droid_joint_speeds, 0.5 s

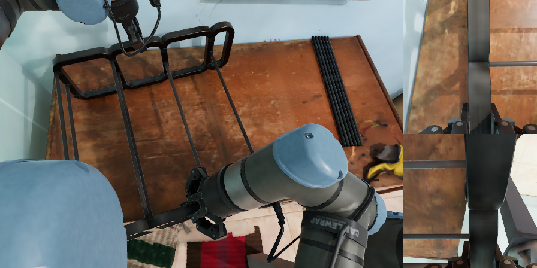R joints -29 -75 -136 -33 109 144, 247 39 200, -10 49 -87, -98 -20 0, 23. L joints -91 -120 -74 -74 82 78, 700 124 197, 3 -17 -98, -98 -19 0, 23. Camera 207 42 728, 37 -9 -93, -12 -99 5

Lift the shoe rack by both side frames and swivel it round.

[-0.06, 0.08, -0.03, -0.10, 0.07, -0.17, 1.00, 0.02, 0.07, -0.10, 0.04, 0.01, -0.10, 1.00]
